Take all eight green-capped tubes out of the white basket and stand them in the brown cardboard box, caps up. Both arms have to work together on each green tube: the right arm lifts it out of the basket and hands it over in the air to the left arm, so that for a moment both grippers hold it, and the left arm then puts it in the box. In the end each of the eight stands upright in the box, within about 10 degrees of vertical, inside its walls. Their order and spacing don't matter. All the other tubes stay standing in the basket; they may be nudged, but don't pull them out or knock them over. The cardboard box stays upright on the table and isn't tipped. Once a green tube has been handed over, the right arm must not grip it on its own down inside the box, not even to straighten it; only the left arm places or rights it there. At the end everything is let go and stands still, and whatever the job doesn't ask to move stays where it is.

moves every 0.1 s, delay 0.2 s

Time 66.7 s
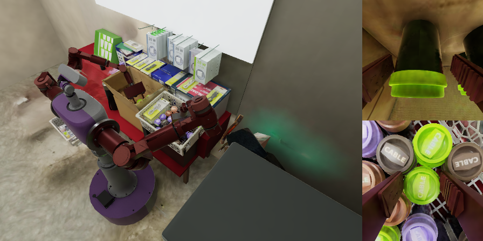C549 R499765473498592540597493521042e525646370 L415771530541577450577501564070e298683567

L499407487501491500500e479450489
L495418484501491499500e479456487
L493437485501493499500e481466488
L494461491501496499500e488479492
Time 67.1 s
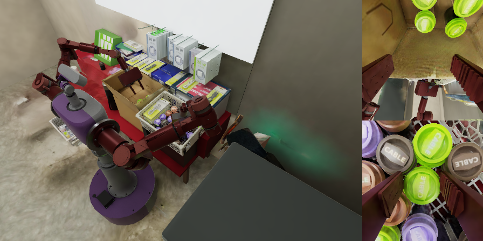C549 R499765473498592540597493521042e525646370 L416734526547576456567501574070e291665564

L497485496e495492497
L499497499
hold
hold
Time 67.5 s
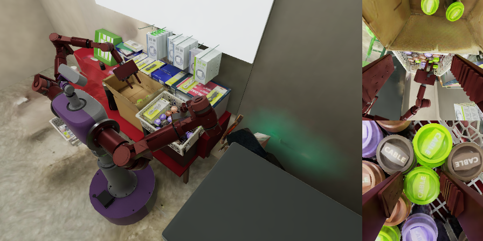C549 R499765473498592540597493521042e525645370 L415720522550576459563500578070e286656561

hold
R500476499e497490488
R495430494e490475467
R491419492e488473462
R494456496e493486479
R499491498
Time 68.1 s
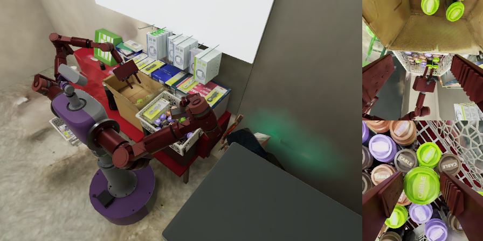C549 R497744471498592540597493521042e523640363 L415720522550576459563500578070e286656561

hold
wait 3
R498497506500499499490e499499506
R493488521499495497490e495495521
R483477541498490496504e488492541
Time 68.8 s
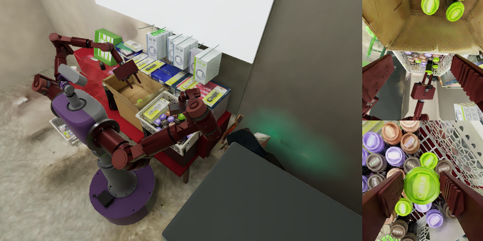C549 R496742470498592539597493521042e521637361 L415720522550576459563500578070e286656561

R467469557497485496500e480490558
R446464565497481496490e472492570
R424462567497478498490e463495575
R405463561496475501504e455500576
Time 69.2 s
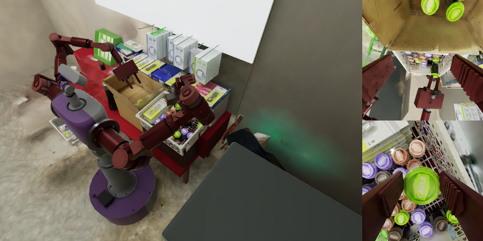C549 R484729493496593536590487542042e512634382 L415720522550576459563500578070e286656561

R393466549496475504500e450504571
R391472535496476506490e449508562
R400477522496478506490e453510550
R421484511497483506504e462509537
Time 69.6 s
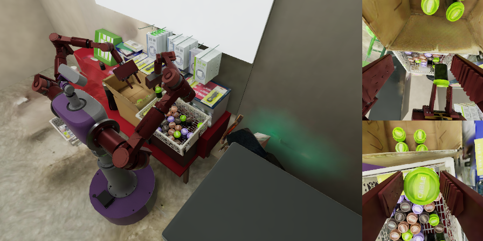C549 R448715512483594528572492569042e497634408 L415720522550576459563500578070e286656561

R452491504498490504500e477506520
R481497501499496502490e491503508
R496499500
R500500500500500500504
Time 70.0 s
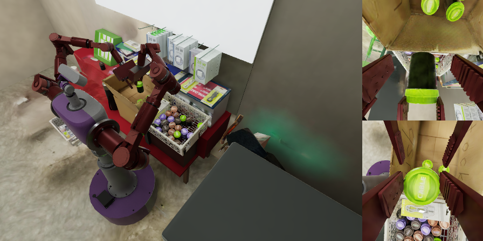C549 R420710517472594520556500583042e484637422 L415720522550576459563500578070e286656561

hold
hold
R500500500500500500490 L508503494e510497500
L522510481e527494500
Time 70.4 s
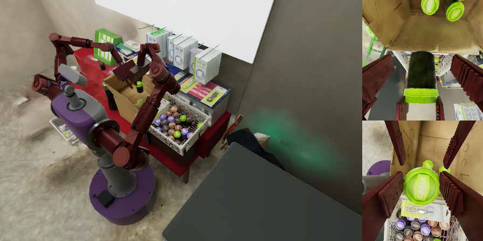C549 R420709517471594520556500583042e484637422 L415720522550576459563500578070e287656561

R500500500500500500504 L524512477e531494500
L512507487e517498500
L503502497
R500500500500500500490
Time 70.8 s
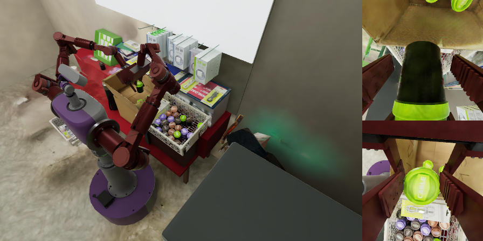C549 R420709517471594520556500583042e484637422 L422723516551576459563500578070e294654561

hold
R500500500500500500504
L500500500500500500465
R500500500500500500490 L500500500500500500465
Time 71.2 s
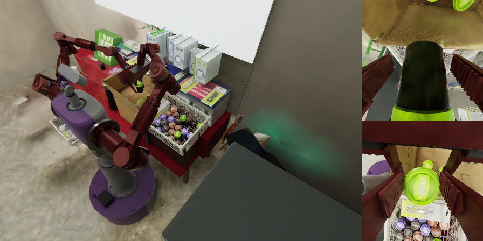C549 R420710517471594520556500583042e484637422 L422724515550576459563500578070e295654561

L500500500500500500485
R500500500500500500504 L500500500500500500493
L500500500500500500493
R500500500500500500490 L500500500500500501493
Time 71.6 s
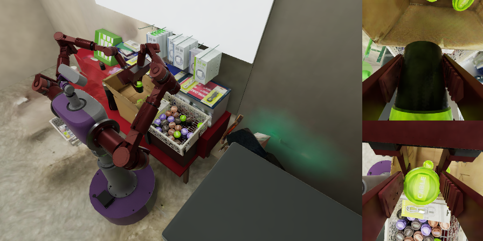C549 R420709517471594519556500583042e484637422 L422724516550576459563500578043e295654561

hold
R500500500500500500504
hold
hold
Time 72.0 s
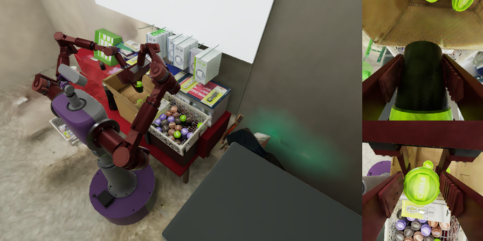C549 R420709517471594520556500583042e484637422 L422723516550576459563500578043e295654561

R500498500500500500520
R500495500500500500520
R500496500500500500508
hold
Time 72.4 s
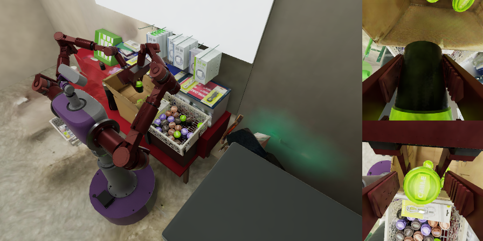C549 R420709517471594519556500583058e484637422 L422724516550577459562501578043e295654561

hold
hold
L503511512500499499490e498508503
L508542544498494497490e495529510
L504582577497488498490e489552515
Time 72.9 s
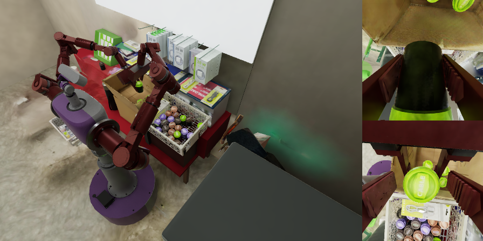C549 R420708517471594520556500583061e483637422 L422724516550576459563500578043e295657562

L488613591499485501504e484563514
L471618580501487503500e482558508
L470586550501491503490e486539503
L484537519500496502490e493516501
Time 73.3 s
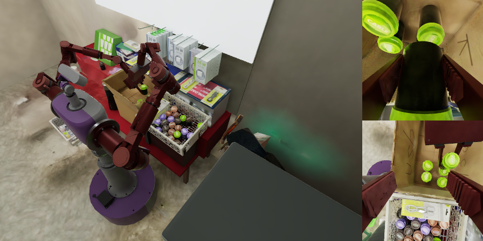C549 R420708517471594520556500583061e483637422 L419766552557576469548499588043e291675566

L497507504500499500504
hold
L500500500500500500490
hold
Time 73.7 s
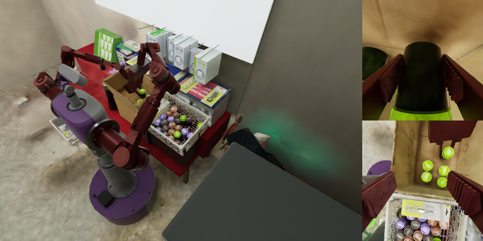C549 R420708517471594520556500583061e483637422 L414775557557577472544500590043e287682567

L500500500500500500504
R506503499500499499500e502499498
R523510497501497496500e509499494 L500500500500500500490
R544518492502493491500e518499487
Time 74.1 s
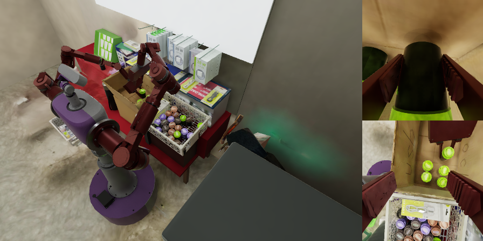C549 R420709517471594519556500583061e485637420 L414775557558577472544500590043e287682567

R563526486503489488500e526499481 L500500500500500500504
R575532479502486487500e532500475
R584537470500484486500e535501471 L500500500500500500490
R586540462498483486500e535502467
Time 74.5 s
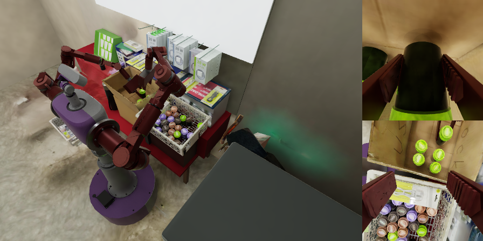C549 R440717512482596519543490590061e492637415 L414775557558577472544500590043e287682567

R583541456497482486500e534503465 L500500500500500500504
R575539452496482488500e531504465
R564536451495484491500e527504467 L500500500500500500490
R551531455495486493500e522504471
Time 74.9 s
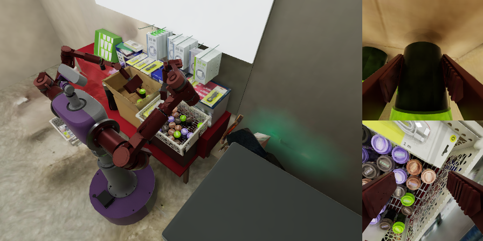C549 R478736493499599513511487599061e506638401 L414775557558577472544500590043e287682567

R537523464496489495500e516504478 L500500500500500500504
R521514478497494497500e509502487
R508505492e503501496 L500500500500500500490
hold
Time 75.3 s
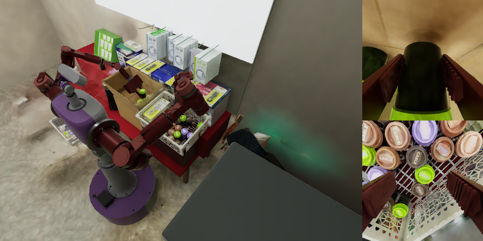C549 R495746478505600507494493600061e514639391 L414775557558577472544500590043e287682567

L500500500500500500504
hold
L500500500500500500490
R504515505e502508507
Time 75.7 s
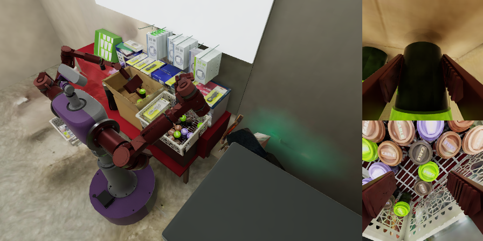C549 R495746478506600507494493600061e514640391 L414775557558577472544500590043e287682567

R511544514e505524519 L500500500500500500504
R512551514e505528522
R505528505e502515511 L500500500500500500490
R501507500
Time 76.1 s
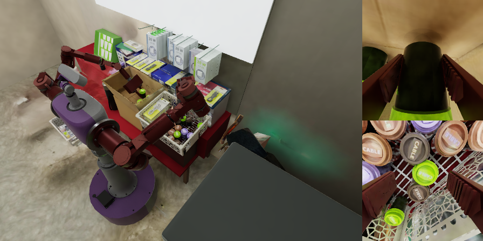C549 R498760482506600507494494600061e515645395 L414775557558577472544500590043e287682567

R500500500 L500500500500500500504
hold
L500501500500500500490
R501501501500500500493 L503502498
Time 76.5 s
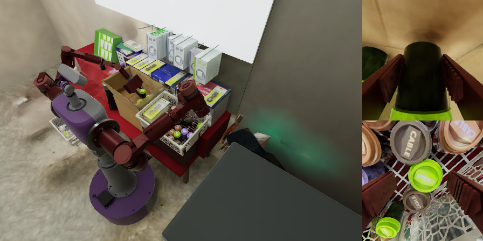C549 R499761482506600507494494600061e516648397 L414775557558577472544500590043e288682567

R501502502500499500493 L505503496500500500504
R501502502 L505503495
R500501502 L504503495500500500490
R500501502500499500500 L504503496
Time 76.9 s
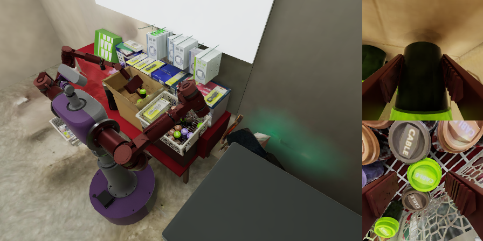C549 R499762482506600507493493600056e516648397 L416775556558576472544500590043e289682567

L504503496500500500504
R501501501 L504503497
R501501501500499500500 L503503498500500500490
R500501501 L502503497
